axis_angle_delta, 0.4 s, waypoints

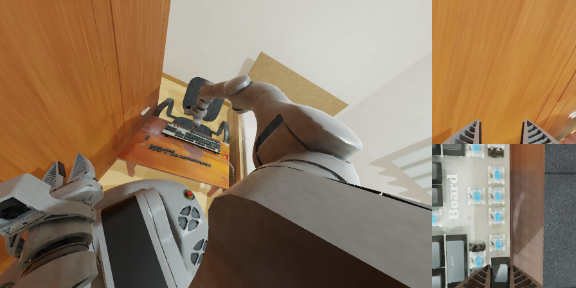R 569 -516 43, 10 -9 -99, 72 -68 14, 14. L 341 67 286, 93 -2 -36, 10 -95 30, 35. Base. Head -43 54. Camera 43 -22 687, 37 -64 -67, -56 -73 39

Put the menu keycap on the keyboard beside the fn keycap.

right position: 0.0 0.1 -0.1; rotation: 0.19 -0.24 -0.95 0.2; gripper: 2.7
left position: 0.0 0.0 0.0; rotation: -0.03 -1.00 0.01 0.1; gripper: 3.6
head: 0.0 -0.2
